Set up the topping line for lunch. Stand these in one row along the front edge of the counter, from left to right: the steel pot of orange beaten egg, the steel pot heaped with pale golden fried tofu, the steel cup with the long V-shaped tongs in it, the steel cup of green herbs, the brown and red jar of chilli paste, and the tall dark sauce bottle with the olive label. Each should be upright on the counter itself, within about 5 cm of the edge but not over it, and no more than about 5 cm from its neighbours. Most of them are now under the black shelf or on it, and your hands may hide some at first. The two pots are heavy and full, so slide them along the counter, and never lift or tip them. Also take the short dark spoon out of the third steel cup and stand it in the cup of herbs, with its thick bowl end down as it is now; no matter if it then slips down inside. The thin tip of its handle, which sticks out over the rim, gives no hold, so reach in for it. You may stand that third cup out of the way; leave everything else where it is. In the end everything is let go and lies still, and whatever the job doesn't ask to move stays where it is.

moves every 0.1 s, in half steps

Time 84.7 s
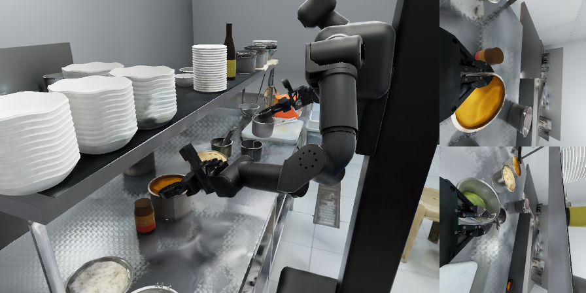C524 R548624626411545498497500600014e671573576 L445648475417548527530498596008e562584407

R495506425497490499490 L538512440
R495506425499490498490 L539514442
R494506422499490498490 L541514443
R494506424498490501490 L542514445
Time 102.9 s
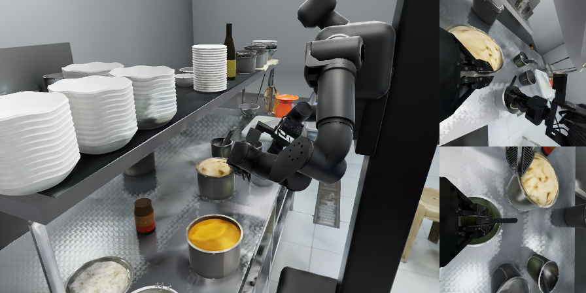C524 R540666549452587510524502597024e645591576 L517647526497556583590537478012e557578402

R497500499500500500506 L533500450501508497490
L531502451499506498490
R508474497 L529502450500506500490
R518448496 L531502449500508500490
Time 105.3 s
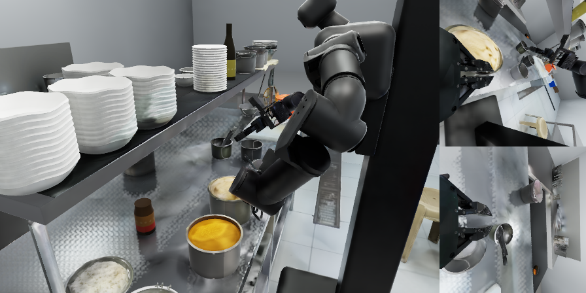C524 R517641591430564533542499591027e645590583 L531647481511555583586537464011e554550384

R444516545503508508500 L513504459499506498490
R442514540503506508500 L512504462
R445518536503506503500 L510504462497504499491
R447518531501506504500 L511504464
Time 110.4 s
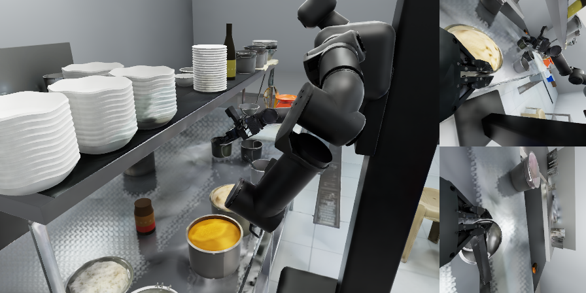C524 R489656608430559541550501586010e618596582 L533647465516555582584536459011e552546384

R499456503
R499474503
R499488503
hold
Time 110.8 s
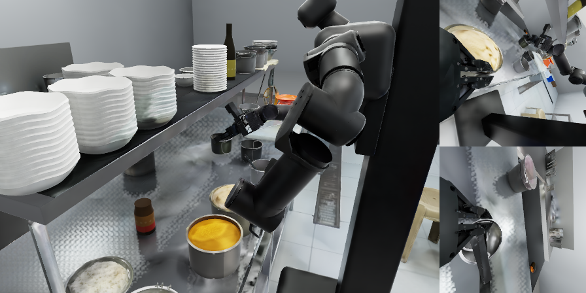C524 R489652608430558541550501586010e618596582 L533647465516555582584536459011e552546384

hold
hold
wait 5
R502496470500492500492 L498500501499500503514
R505492441500482500492 L499500498499500503511
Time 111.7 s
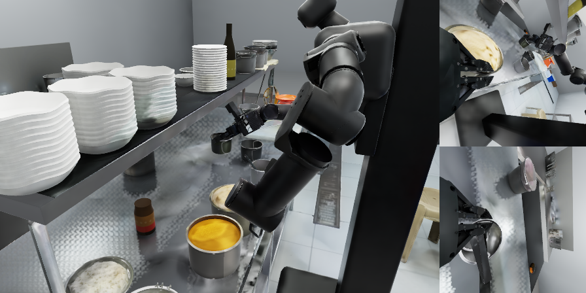C524 R489651605428558538547501588010e619596583 L533647464516556581583536459014e552546384

R509492423500476500492 L500500500500500500509
R509492425502476499492 L498496505
R509492425500478500492 L496494506
R509492425500478500492 L503474501
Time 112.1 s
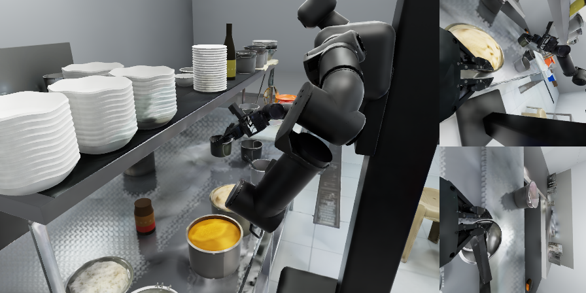C524 R491649590423558527533500594010e624595585 L532647464515556581584536459020e551545384

R509492425500476500492 L508456497502496499500
R509492425499476498492 L517454488
R510490426500476500492 L506472481495492491507
R511488424500476500492 L484484478495484487507
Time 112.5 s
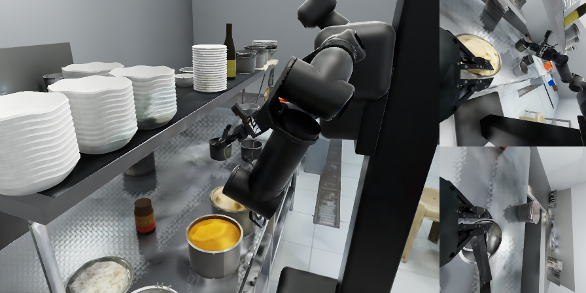C524 R493647575420558514517500599010e626594587 L531639463511556582587534465023e544533384

R512490426500476500492 L475490477495480487505
R512488426500476500492 L470494477495480487507
R514486427500474500492e505498502 L467496478495480487506
R513482428500474500492e503498503 L467496480497480486505
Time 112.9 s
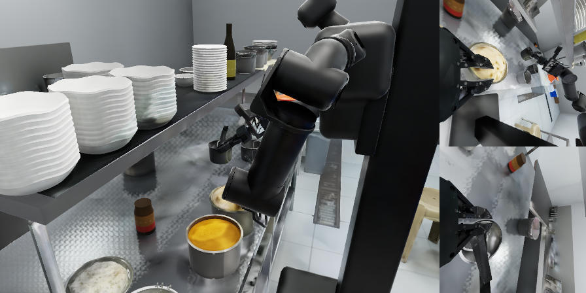C524 R495645560419558499499500600010e627593589 L522638459502557582594526479030e542529385

R515484429500476500492 L470496481497480486508
R517484428500476500492 L467498480498478488506
R515480429501474502492 L467498480498478488505
R518478430501474502492 L470498481500480487507
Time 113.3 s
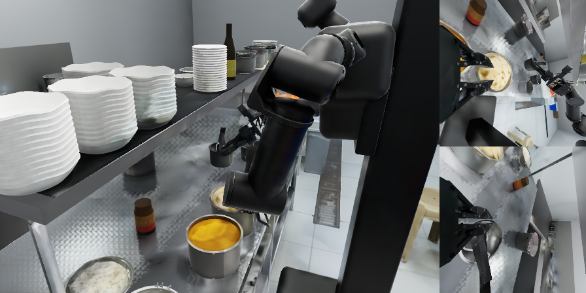C524 R499642546420558485482500598010e627592591 L514637455494558581598518495036e540527386

R520478431500474500492 L468496482500480487506
R518476432500474500492 L468496482500478487505
R516474433501474502492 L466498482500478487508
R518474430501472502492 L465498485500478487507
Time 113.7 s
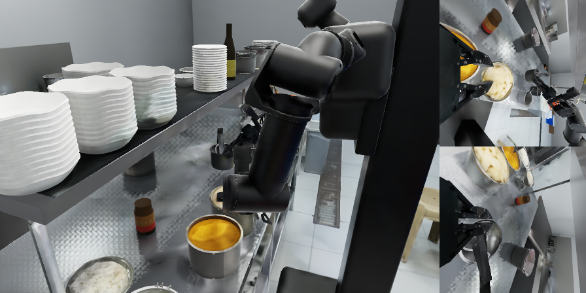C524 R504638532424559471464500593010e624591594 L505636451485559579599509512044e539525386

R518476432501472502492 L466500487500478487505
R520476436501474502492e482500504 L464502489500478489509
R523478434501472502492e482500502 L461504491499476492508
R523478434498474501492 L461504492500478494506
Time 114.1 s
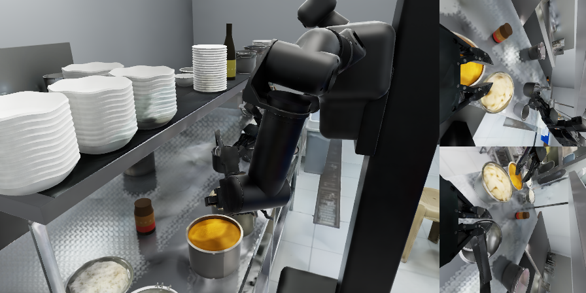C524 R509634519431558457447500585010e621590596 L496637448475561575596503529053e538524387

R533482444498474501492 L456504496501478496511
R545488448501474502492 L449506499501476496509
R547492454501474502492 L450504503501476497507
R556498459500476500492 L451504505499476498511
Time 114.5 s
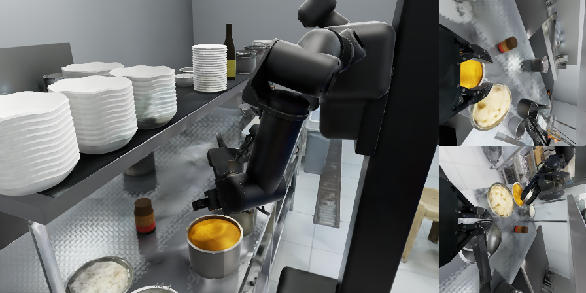C524 R518632509440558445433500574010e620588599 L486639447464563569589501546062e538525387

R560502472500478500492 L451508505499474498509
R568506472500478500492 L447506506500476500507
R569512478500478500492 L447508506502476499511
R573516478500480500492 L443508507502474499510
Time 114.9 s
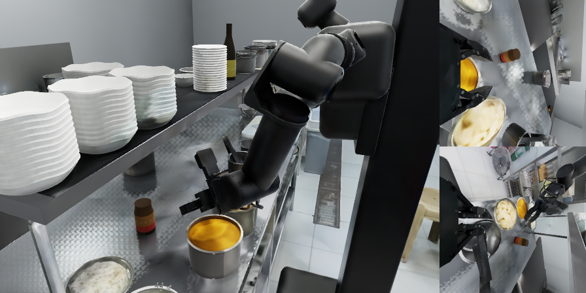C524 R531634504449558437422499563010e623584604 L475641446453564560579501561073e540528386

R572520483500482500492e529482515 L446508509502474499508
R560538483499484498492 L440506515502476499512
R542556487499490498492 L430508518500478500510
R532568495501492497492 L425504522503478501507
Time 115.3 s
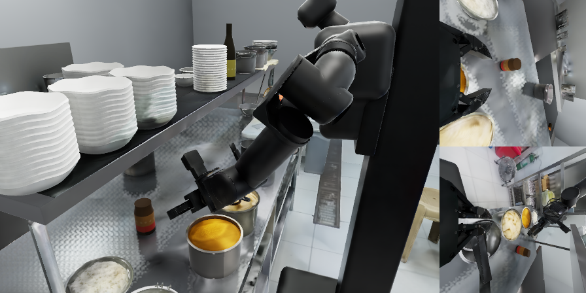C524 R541641501454557432417499555010e626582606 L464645447445567550568501573086e545537385

R522568496501494497492 L422502525503482503510
R509568501 L421502530503484503508
R504564499 L417498536505486502506
R504558499 L418498538505488502507
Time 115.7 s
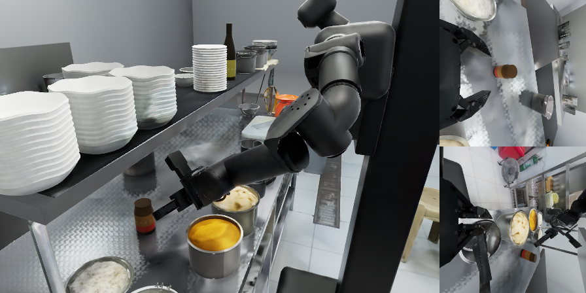C524 R543654501456558432416499554010e627584603 L450648451440567544560501580094e550554388

R502552499 L420500537503490503505
R502532499499500498522e507512483 L451494528503496503500
R501514497499500498522e509506488 L477490519
R499502498497502499518 L495496504e505510502
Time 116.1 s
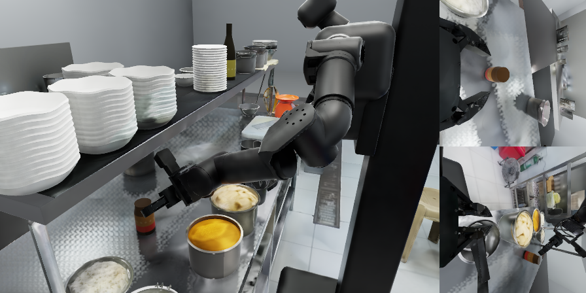C524 R543658501456558431416500554026e627586601 L442648455438566542557501582098e547561392

R501504502500500500507
R503504501 L503502503
R501506502 L503502503
R503504501
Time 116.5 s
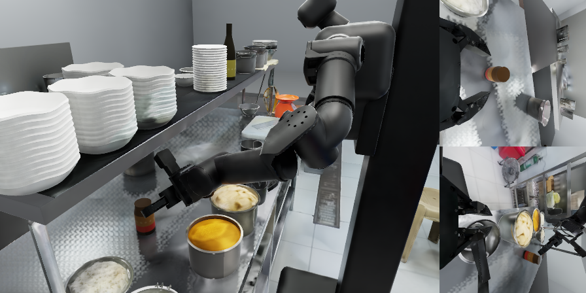C524 R543659501456558431416500554029e627586601 L442648455438566543558501582098e548562393

hold
R503472503
R505444507
R502424516498502501500
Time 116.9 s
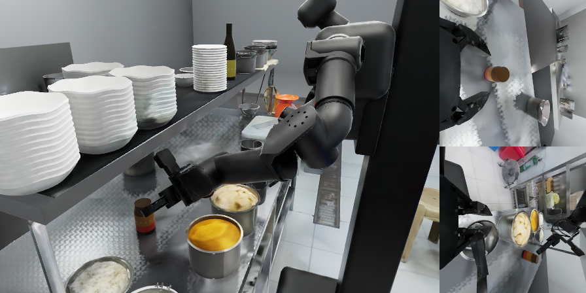C524 R544652502457558431416500554029e628584604 L442648455438566543558501582098e548562393

R502426525
R502428529499504503500
R500454519
R502464531499506503506
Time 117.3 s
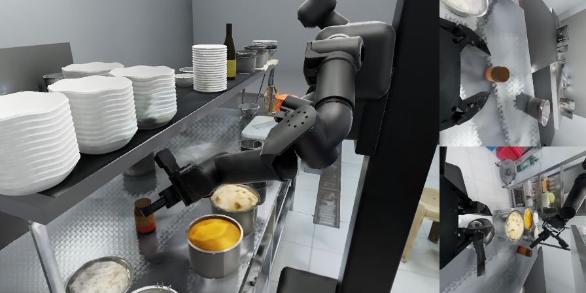C524 R545641507454557432417500556030e631577610 L442648455438566543558501582098e548562393

R505464551498508501506
R502456561499510503505
R501460563499510504506e534444535
R506462564497510503505e533438533
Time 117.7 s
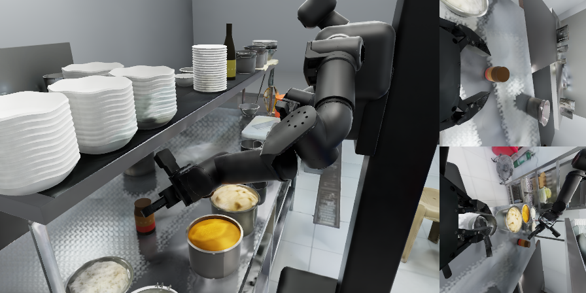C524 R545633518449555434421500561037e636567617 L442648455438566543558501582098e548562393

R506468564496510501500
R506468566499510503505
R504466566499510503500
R506468564499510503500
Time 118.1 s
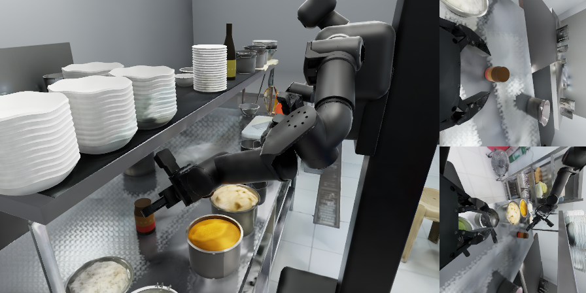C524 R546626531443553437426501567041e639553624 L442648455438566543558501582098e548562393

R506468564499510503505
R507466563499510503505
R507468563499508503500
R507470563499508503506
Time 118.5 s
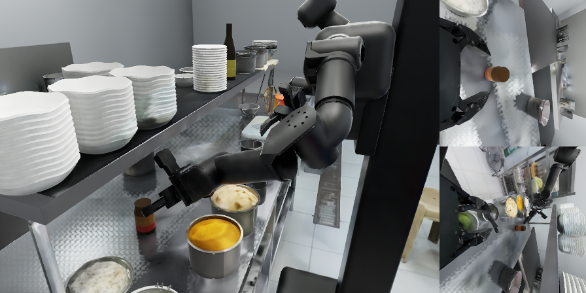C524 R546618543438549439431500572046e637535630 L442648455438566543558501582098e548562393

R508472569501510502505
R508474565500510500500
R508474565500510500505
R509472567499510503500
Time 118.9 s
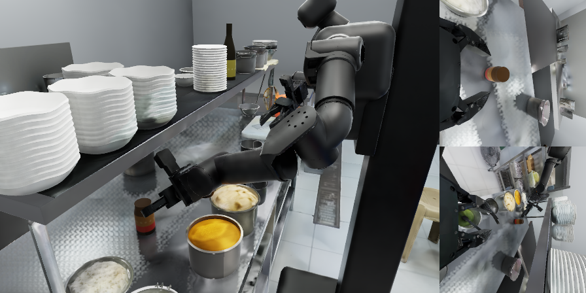C524 R547611556432547443436500577051e632519632 L442648455438566543558501582098e548562393

R508472565499510503500
R504470566501510502506e471434495
R502464565501510502505e472436493
R507468561500508500500
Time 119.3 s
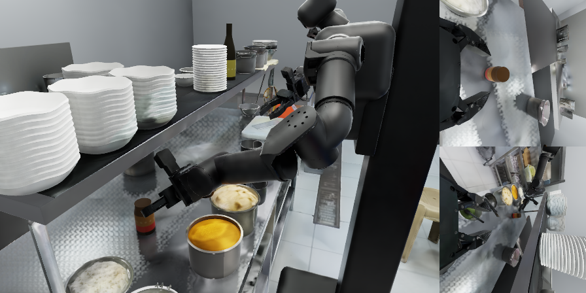C524 R548604568428545448442500581056e627506631 L442648455438566543558501582098e548562393

R505466562501508502507
R501460563499510503506
R500460561499510503500
R502458559501508502507
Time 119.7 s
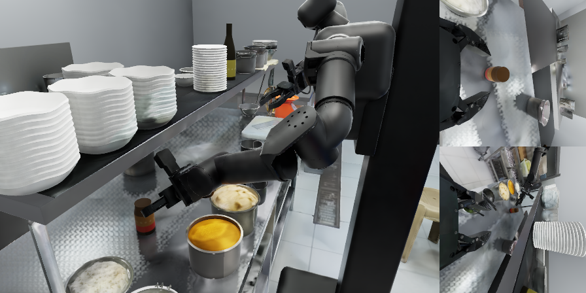C524 R548595580424543452447501585062e625497628 L442648455438566543558501582098e548562393

R500456559501508502506
R499456558501508504500
R500454555501506504507
R498450554499506503506
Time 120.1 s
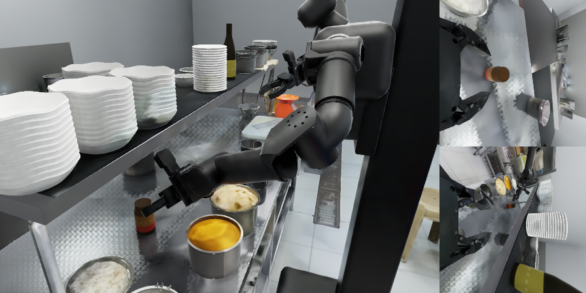C524 R548586591420541455451501587069e623489624 L442648455438566543558501582098e548562393

R498448554499508503505
R499470534
R499468532501504502507
R496452542501506502507
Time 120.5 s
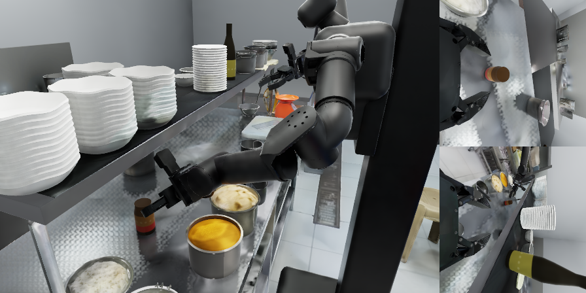C524 R547578599418539459455501589074e621483621 L442648455438566543558501582098e548562393

R496446550501506502506
R500466530e509476482
R500466530501504502507e517478481
R493448541499506504507
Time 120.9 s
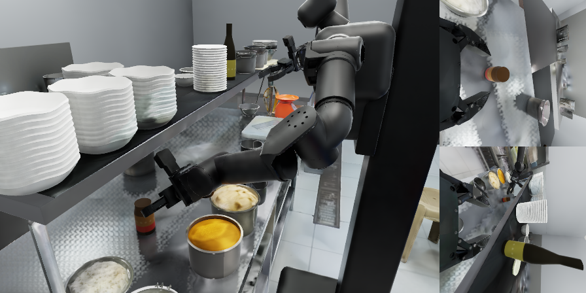C524 R546569607416538461458501591081e621477617 L442648455438566543558501582098e548562393

R493440545499506504505
R497462527
R495462527501504502507e528478477
R492450537499506503507e536474470
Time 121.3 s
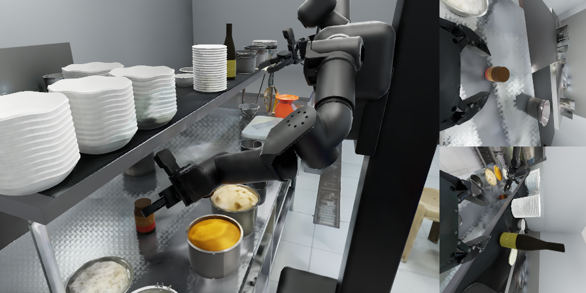C524 R545561615414537464462501592087e622472612 L442648455438566543558501582098e548562393

R486436545500508506506
R492460526
R483462523501504502505
R471452532500508500505
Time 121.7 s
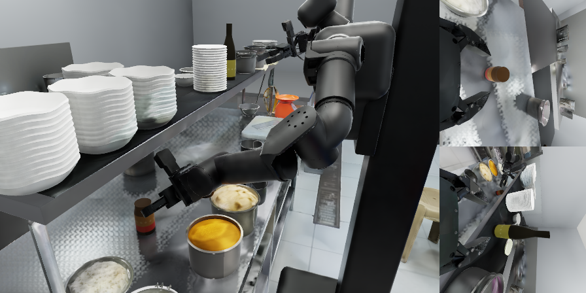C524 R543552622412536469467501594092e625468607 L442648455438566543558501582098e548562393

R463442532501508502500
R476464515
R470470511503502501500
R459468517502506499500
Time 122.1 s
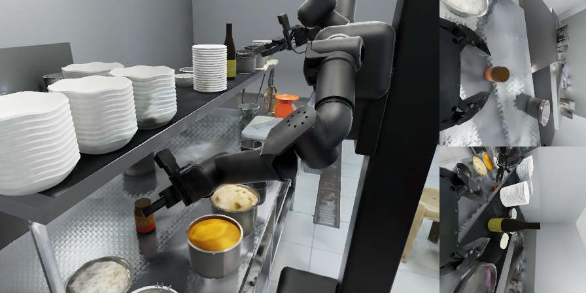C524 R536545627410535473471501596095e625464602 L442648455438566543558501582098e548562393

R457464515502504499500
R465470510502504499500e504490486
R479482505e507496491
R480482505
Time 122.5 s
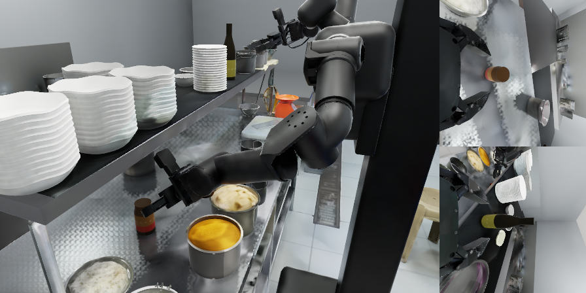C524 R531540629410536476474501597095e625462599 L442648455438566543558501582098e548562393

R479486505500502500500
R480488503
R484490502502502499500
R485492505
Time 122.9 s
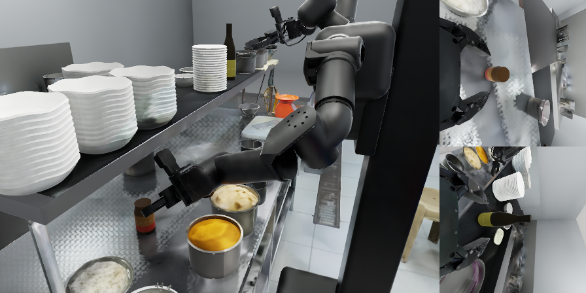C524 R527538630410536477475500597095e624461598 L442648455438566543558501582098e548562393

R486492503
R486494503500502500500
R486494503
R492496501
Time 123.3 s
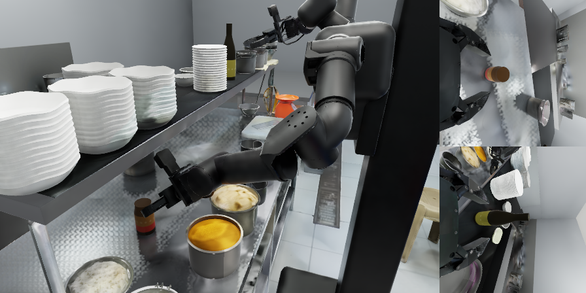C524 R525537630409536478476500597095e623461598 L442648455438566543558501582098e548563393

hold
hold
hold
R479508484 L487514511
R461516467501500497500 L474530522
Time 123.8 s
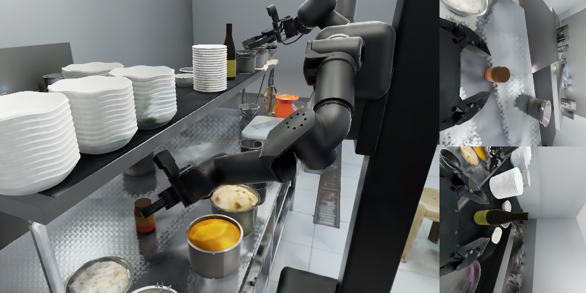C524 R522537629409537479477500597095e622461598 L441651456439567543558501582098e547565395

R444526461 L461536533
R437528471 L454534538
R450526479 L462524530
R450524484e475518526 L464524530
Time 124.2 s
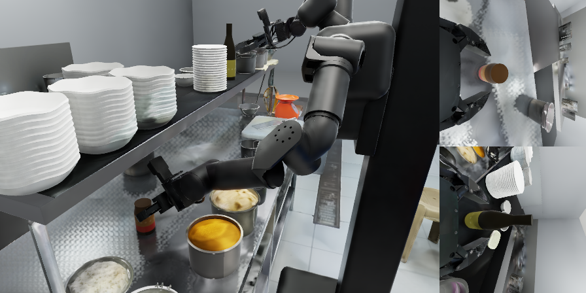C524 R511542625410538479477500597095e615462601 L434658461439567543558501582098e543573404

R439526483e472522529 L459532527
R457518486 L469520526
R466518487 L473512525
R461518491 L469516520
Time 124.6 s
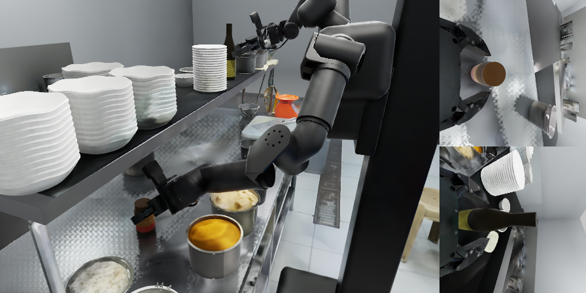C524 R502546622410537479477500597095e610465604 L429664465439567543558501582098e539577411

R471514489 L478514516
R490508495500500500460 L487500511503498503460
R498502501500502500460 L494496502501498502460
R500500500500500500460 L498498501500500500460
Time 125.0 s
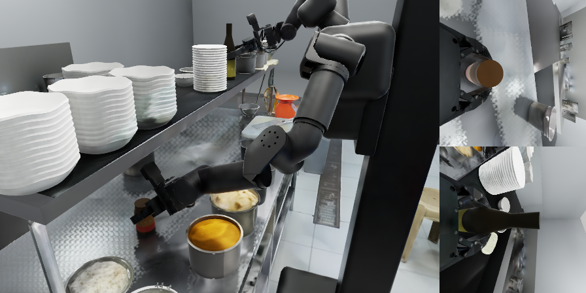C524 R500547622410537479477500597071e608466605 L427665466438566543557501582072e538579415

R500502500500500500460 L500498500500500500460
R500502500500500500460 L498498501501500502460
R500502500500500500460 L497498499501500502460
R500502500500500500460 L497498499500500500460
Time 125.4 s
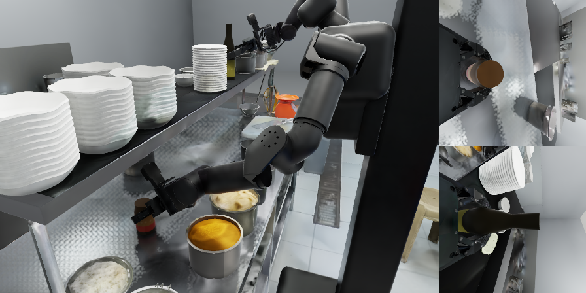C524 R500547621410537478477500597069e608466605 L427665466438566543557501582067e538578414

R506488498 L504478499
R509476497 L508458497
R513464495 L506442494
R509454495 L506442492
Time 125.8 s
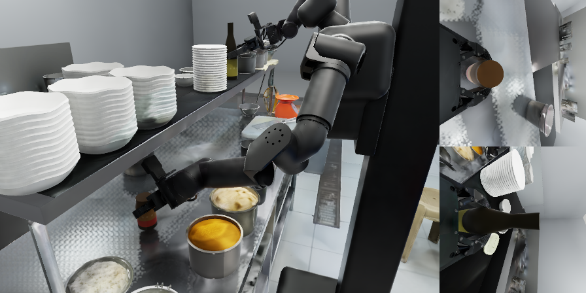C524 R502545621411539478477501597069e610464603 L429658466439566543557500582067e539576409

R499460498 L502464495
R496472499e516498498 L499484496e509502495
R496482499e513502502 L497494499e507506502
R494478500 L497494503
